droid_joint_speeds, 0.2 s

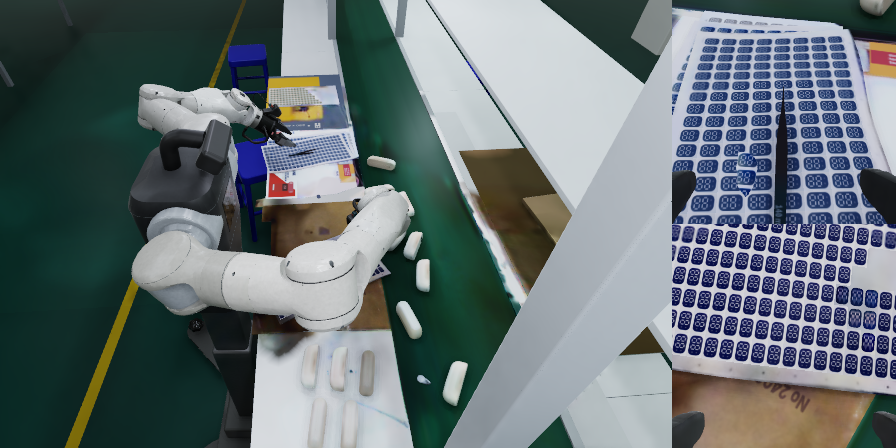R joints 22 -65 -30 -97 47 20 56, 356 12 141, -16 26 -95, 85 53 0, 82. L joints -4 43 27 -82 -66 9 -35, 167 690 83, 73 14 -67, 20 -98 1, 82. Camera 245 -683 995, 5 70 -71, 100 -7 0

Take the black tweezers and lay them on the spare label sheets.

done
